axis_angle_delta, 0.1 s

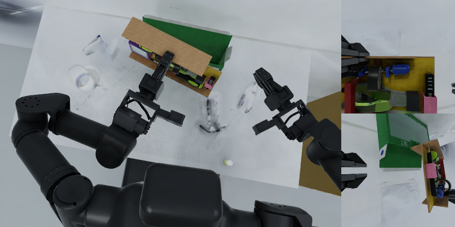R 450 -211 293, 74 67 -11, 15 -1 99, 13. L 415 85 406, 95 -31 -5, -4 1 -100, 4. Camera 153 29 1191, 13 3 -99, 17 -98 0

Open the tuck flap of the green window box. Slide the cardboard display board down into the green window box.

right gripper: 1.4
left position: 3.8 -1.8 1.0; rotation: -0.01 -0.24 0.97 8.2; gripper: 0.0
